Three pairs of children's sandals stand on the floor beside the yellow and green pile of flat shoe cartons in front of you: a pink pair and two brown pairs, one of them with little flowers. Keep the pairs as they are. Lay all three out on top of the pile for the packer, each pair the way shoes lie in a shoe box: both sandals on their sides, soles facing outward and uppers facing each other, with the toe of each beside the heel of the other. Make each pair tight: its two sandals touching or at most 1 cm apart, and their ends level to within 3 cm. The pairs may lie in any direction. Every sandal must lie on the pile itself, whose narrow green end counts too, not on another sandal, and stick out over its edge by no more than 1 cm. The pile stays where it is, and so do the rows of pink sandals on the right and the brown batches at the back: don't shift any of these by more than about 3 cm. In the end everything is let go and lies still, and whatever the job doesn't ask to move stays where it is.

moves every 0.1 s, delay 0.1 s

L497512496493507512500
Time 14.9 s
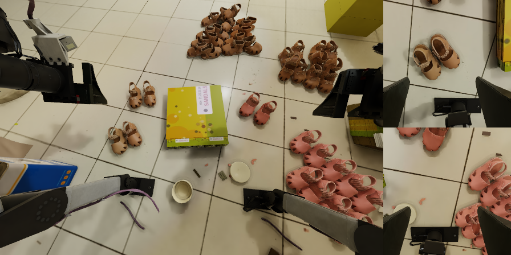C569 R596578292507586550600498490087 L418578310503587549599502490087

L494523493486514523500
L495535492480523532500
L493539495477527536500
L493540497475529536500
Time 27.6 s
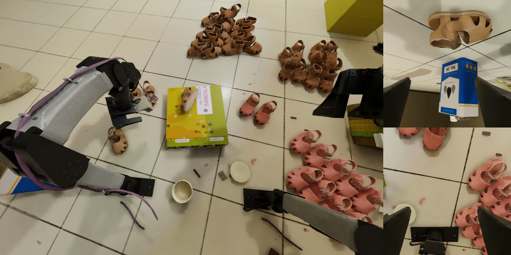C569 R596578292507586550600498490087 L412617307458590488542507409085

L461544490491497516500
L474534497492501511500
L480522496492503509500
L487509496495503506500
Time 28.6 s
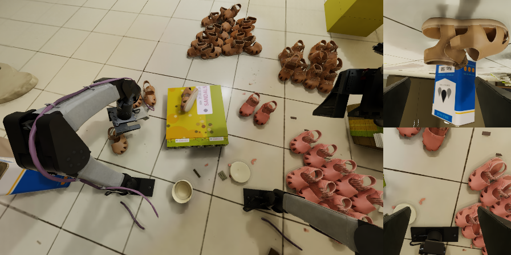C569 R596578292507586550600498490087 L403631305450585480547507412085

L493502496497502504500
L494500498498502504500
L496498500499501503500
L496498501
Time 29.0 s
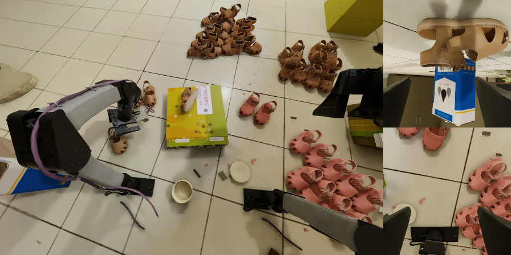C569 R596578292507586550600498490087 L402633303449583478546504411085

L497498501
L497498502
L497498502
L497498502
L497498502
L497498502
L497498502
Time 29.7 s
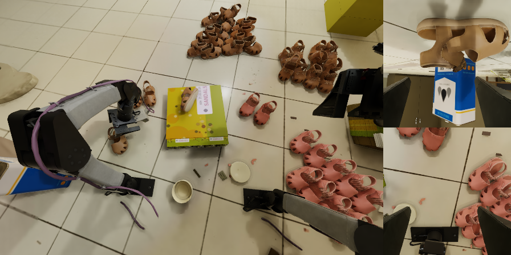C569 R596578292507586550600498490087 L402633303449583477546504411085

L497498502
L498498501
hold
hold
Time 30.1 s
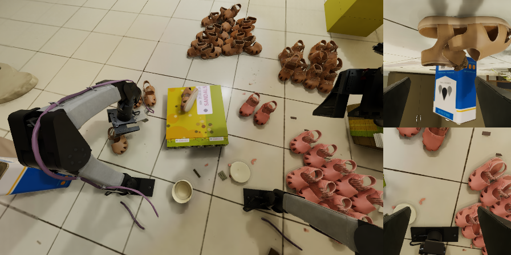C569 R596578292507586550600498490087 L401632304448582478546505411085

hold
L495506500500499499500
L491512499499498497500
L487517495498497497500
L487520491496497497500
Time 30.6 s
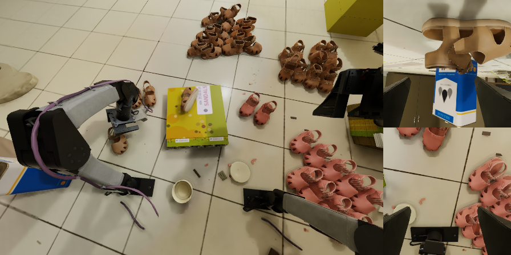C569 R596578292507586550600498490087 L399634304449583478548506412085

L490518489495498497500
L494515489495499498500
L497513490496499498500
L498512491497499498500
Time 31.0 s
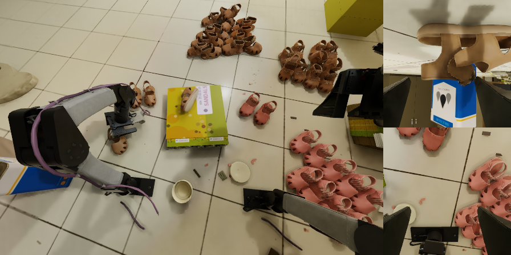C569 R596578292507586550600498490087 L395639302450583474550503413085

L499507493
L501506496
L501505496499499498494
L502504497499499498494
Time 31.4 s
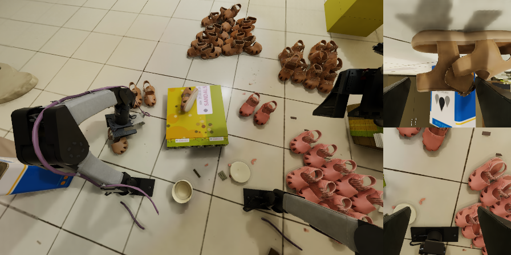C569 R596578292507586550600498490087 L394641301450582473550502413084

L502504496499499498488
L502504497499500499488
L502504497499500498488
L502503497499500498488
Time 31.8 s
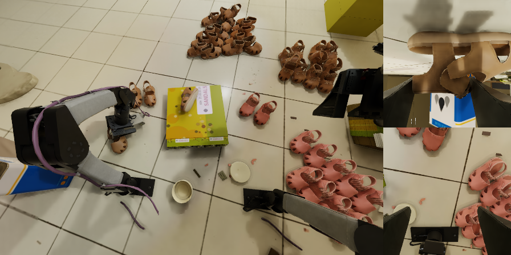C569 R596578292507586550600498490087 L394641301450582473550502414069

L502503497499500498488
L502503497499500499488
L509478501504497500488
L516453505510494501494
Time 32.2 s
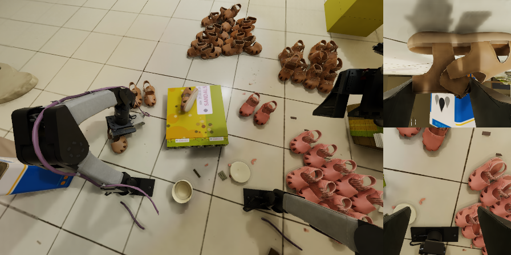C569 R596578292507586550600498490087 L394641301450582472550501414066

L526434514522486506494
L535427523534480511494
L543444525539473513504
L545464525541468514500
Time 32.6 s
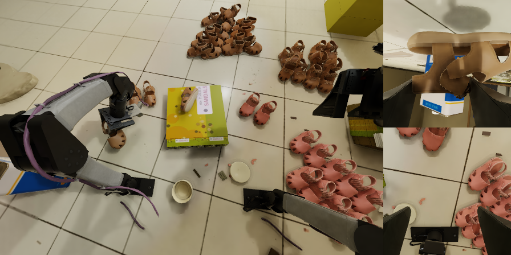C569 R596578292507586550600498490087 L401623304448583479559517421065

L545474523542466511500
L544479522542466509500
L543480521543467506500
L542480522544468504500
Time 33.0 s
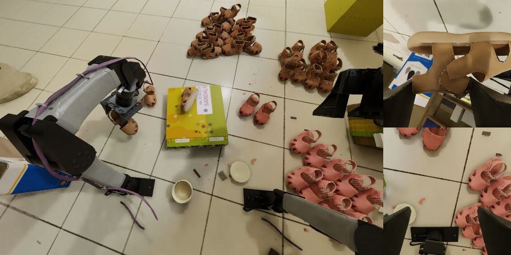C569 R596578292507586550600498490087 L414614312443582496574549453065

L542481521544468501500
L541482521543468499500
L542484521543468497500
L542485522543468495500
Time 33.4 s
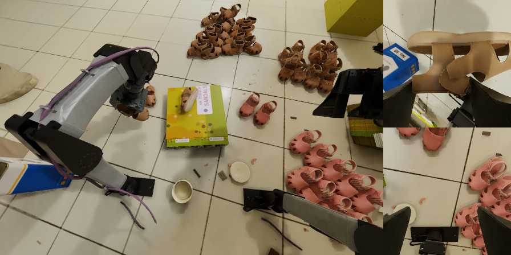C569 R596578292507586550600498490087 L427609319442580513581559499065

L542486522543468493500
L542486522543468491500
L543486523543468490500
L544487523543468488500
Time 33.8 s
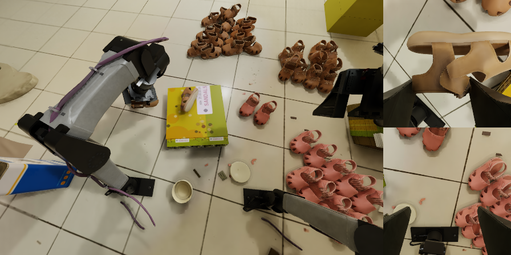C569 R596578292507586550600498490087 L440606325442576528578544544065

L545489524543468486500
L544490524543468485500
L544495523541469485500
L544500523540470485500
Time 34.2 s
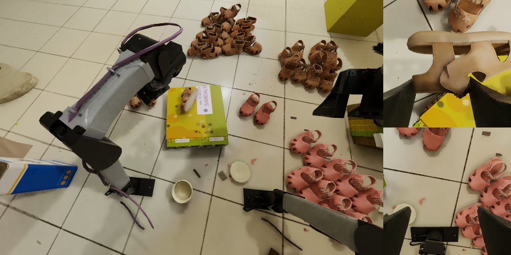C569 R596578292507586550600498490087 L454605331442571539564511576065

L545509521534475487500
L545515520529480490500
L536529514518488496500
L527540509509494501500
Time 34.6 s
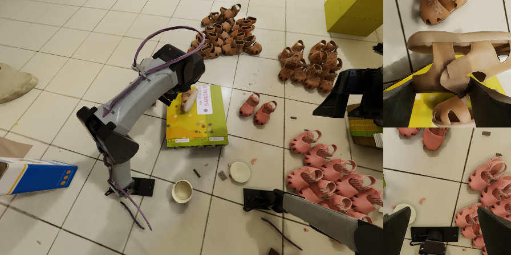C569 R596578292507586550600498490087 L468611337439566545545482587065

L516531506506497502500
L509521503504499502500
L503509500502499500500
L498504499499499499500
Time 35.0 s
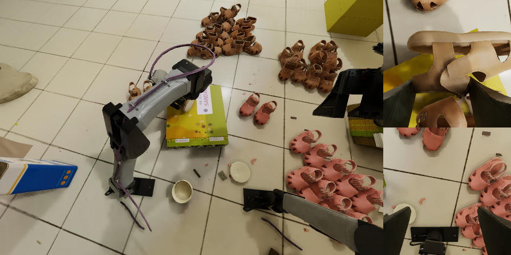C569 R596578292507586550600498490087 L473622339437564545542479588065

L498502498
L501502497
L500501497
L500501497
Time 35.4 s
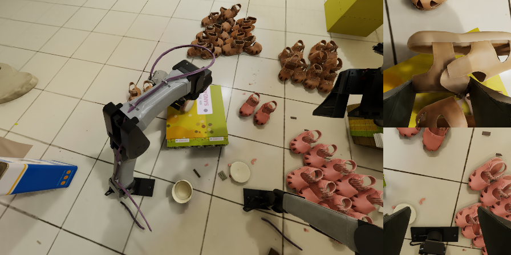C569 R596578292507586550600498490087 L473623339438564545542479588065

L500501498
L501500498
L500500498
L500500498
L500500498
L500500498
L500500498
L500500498
L500499498
hold
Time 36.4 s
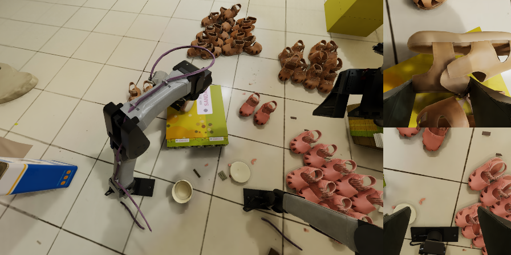C569 R596578292507586550600498490087 L473623339438565544541479589066

L500498499
L500498499
L502506500500500499500
L505513500499500498500
L505517499
L504519498498500498500
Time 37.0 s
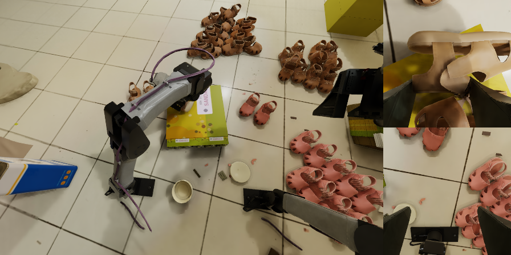C569 R596578292507586550600498490087 L474626339439565544541478589066

L503517497
L502512497
L509501497500500499500
L517495497502500498500
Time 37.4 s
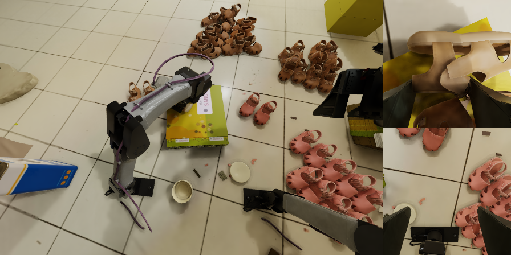C569 R596578292507586550600498490087 L474630339440567543540479589066

L521494498503501498500
L522495498503501498500
L520497498502502498500
L517499498
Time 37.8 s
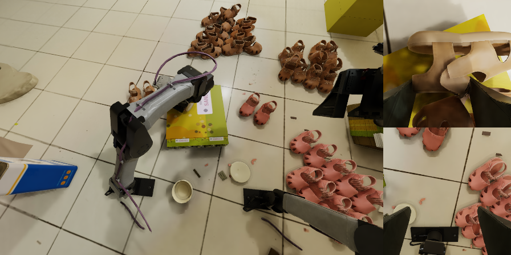C569 R596578292507586550600498490087 L477629339440567544540478589066

L513499498501502499514
L512499498501501499507
L510494494502502498508
L507489491503502497500
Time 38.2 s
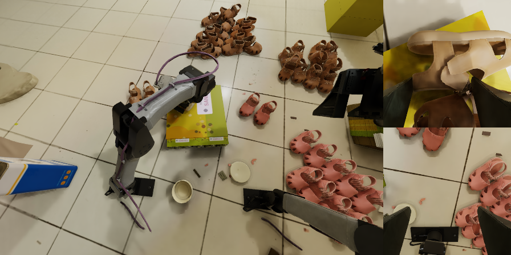C569 R596578292507586550600498490087 L478629339440567544540478589075

L505489488501501496507
L507486485499502495505
L509483487495504487500
L510480489491507480500
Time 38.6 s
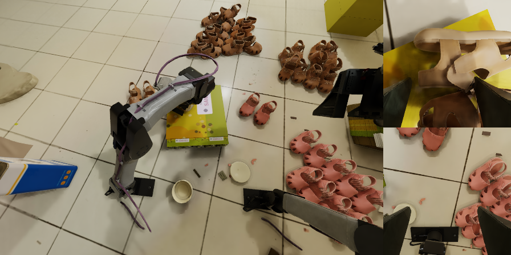C569 R596578292507586550600498490087 L478629337441568543540479589081

L514468483485513471500
L513459478481516466500
L510446479481524464506
L511439480483530462506
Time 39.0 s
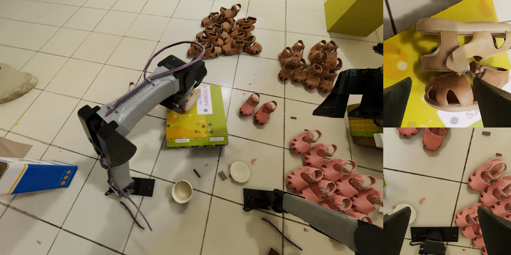C569 R596578292507586550600498490087 L480621334466586537542479588083

L498446486486539471500
L487453490490546479500
L479470496493549487500
L477483501496550490500
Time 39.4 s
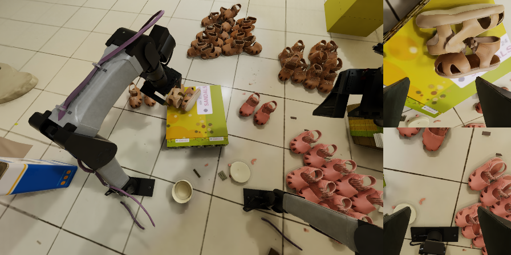C569 R596578292507586550600498490087 L474608333500596526561479577087

L477485506502550491500
L475487507505550492500
L474486508508550493500
L473483510512550493500
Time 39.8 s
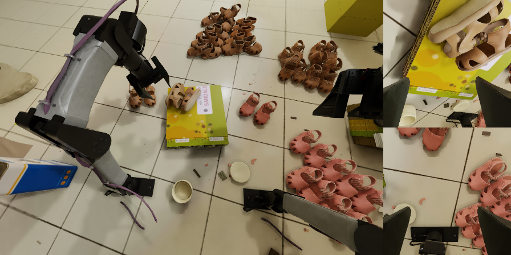C569 R596578292507586550600498490087 L462604336516596522586475545087

L472485512515550493500
L472489512517549494500
L471489514520548495500
L471487516523548495500
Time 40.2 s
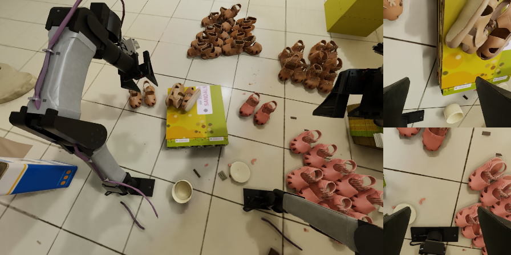C569 R596578292507586550600498490087 L450601340530592523595468502087

L471486518526547496500
L471488520528546497500
L472491521529545498500
L472493522531545499500
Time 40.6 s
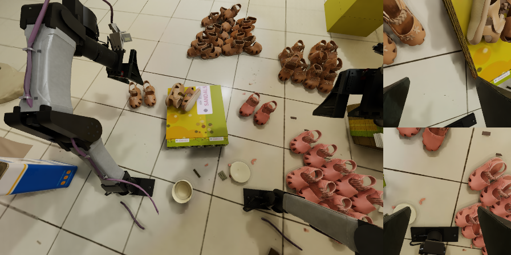C569 R596578292507586550600498490087 L437599346542586527586471457087

L471497525532543499500
L471498527534542500500
L470506532535539501500
L470512537536537502500
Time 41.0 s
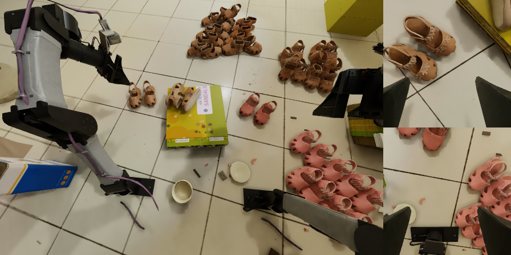C569 R596578292507586550600498490087 L423600353552579533563490423087

L473535535525527500500
L476560530512518497500
L490564523504511495500
L501557519502508495500
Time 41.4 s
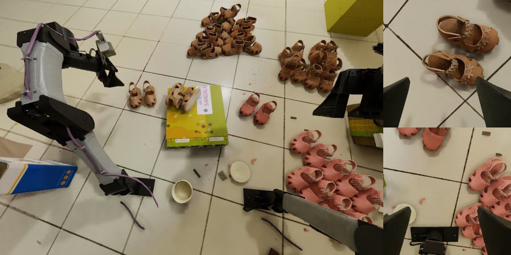C569 R596578292507586550600498490087 L411613364558573537544511411087

L510533511501505494500
L513517506499502493500
L514507503499501493500
L514504502499501494500
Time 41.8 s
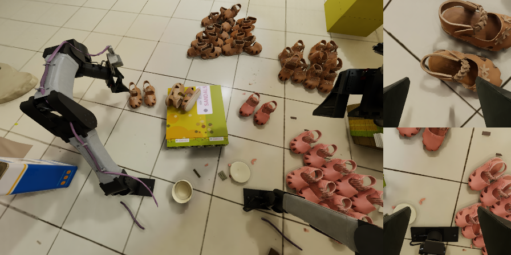C569 R596578292507586550600498490087 L409626368559573535542510410087

L513503502500503495500
L512501502502504495500
L512501503502504495500
L512501502501503495500
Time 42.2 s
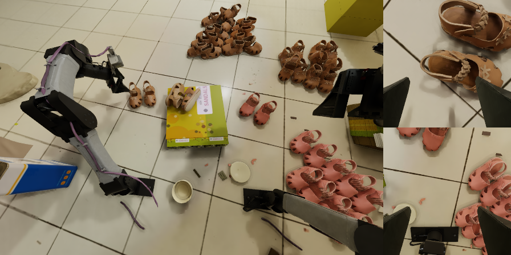C569 R596578292507586550600498490087 L409627368559572535542510410087

L512500502501503495500
L512500502501503495500
L513500502501503495500
L513500502501503495500
L512500502501503495500
L512500502501503495500
L512500502501503495500
L513500502501503495500
L513500502501503495500
L510501502500502496500
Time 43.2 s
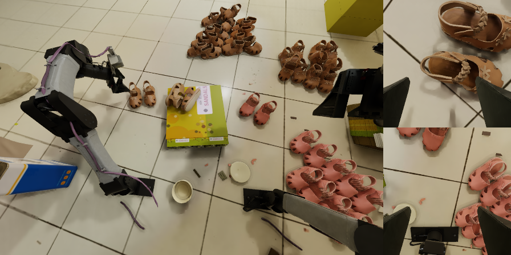C569 R596578292507586550600498490087 L410626368560572535541510409087

L508501502500502497500
L508501502500502497500
L507499502501502497500
L507497502501501497500
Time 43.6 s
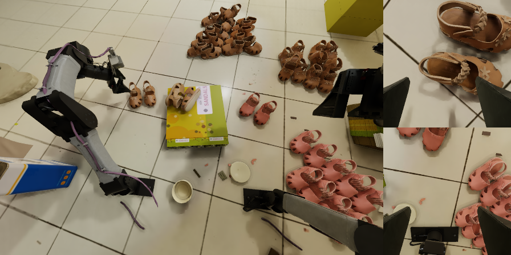C569 R596578292507586550600498490087 L410628368561572535541509409087

L507496502501501497500
L507496502501501497500
L507496502501501497500
L507496502501501497500
L508496502501501497500
L506497502501501497500
L505497502
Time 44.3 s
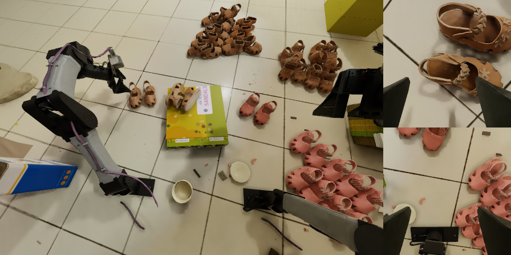C569 R596578292507586550600498490087 L410627368562571535540509409087

L504498501
L504498501
L504498501
L503499501
L503499501
L503499501
L503499501
L503499501
L503499501
L503499501
L503499501
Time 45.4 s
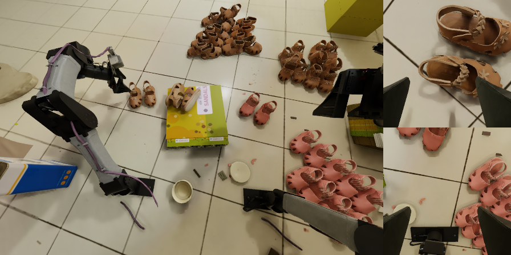C569 R596578292507586550600498490087 L411627368563570535540509409087

L503499501
L502499501
L502499501
L502499501
L502499501
hold
L504503503501501498500
L507506504502501495500
